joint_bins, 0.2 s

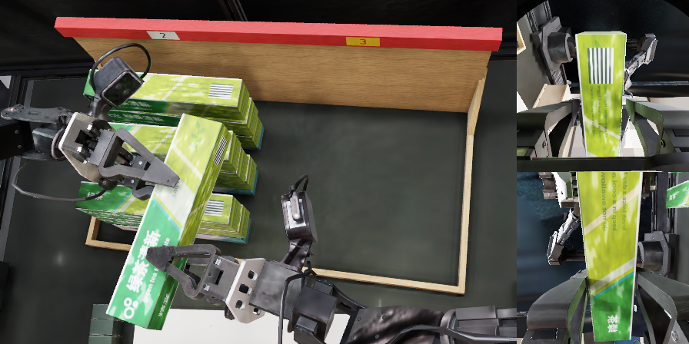R joints 3 -3 42 31 -45 65, 66 12 280, 34 94 0, -1 0 -100, 35. L joints 39 5 30 -109 61 42, 145 5 280, -28 -96 -3, -2 -2 100, 52. Camera -17 -214 850, 29 22 -93, 6 -98 -21

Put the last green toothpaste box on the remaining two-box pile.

128 128 128 128 128 128 114 128 128 128 128 128 128 253
